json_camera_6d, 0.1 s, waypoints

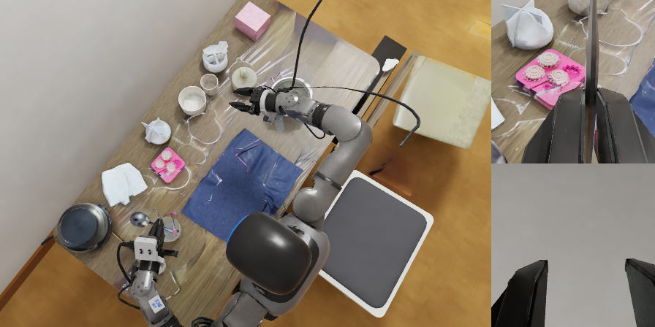R -28 -176 1050, -86 -18 47, -33 91 -24, 32. L -220 153 1003, 10 -85 52, 99 9 -4, 4. Camera 1202, 0 -25 -97
{"right": {"position": [-0.028, -0.176, 1.050], "rotation": [0.388, 0.366, 0.846, -0.327, 0.913, -0.245], "gripper": 0.032}, "left": {"position": [-0.220, 0.153, 1.003], "rotation": [0.013, -0.517, -0.856, 0.995, 0.091, -0.040], "gripper": 0.004}}

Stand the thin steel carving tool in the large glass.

{"right": {"position": [-0.028, -0.176, 1.050], "rotation": [0.394, 0.359, 0.846, -0.328, 0.915, -0.236], "gripper": 0.032}, "left": {"position": [-0.222, 0.149, 0.999], "rotation": [0.006, -0.488, -0.873, 0.997, 0.075, -0.035], "gripper": 0.000}}
